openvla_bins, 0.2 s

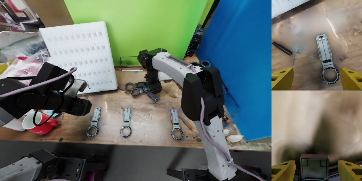R 106 -20 677, 18 46 87, 27 82 -50, 52. L -236 62 490, 12 21 97, 96 22 -17, 59. Camera 587, -2 -54 -84

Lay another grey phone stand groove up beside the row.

128 128 128 128 128 128 117 128 128 128 128 128 128 163
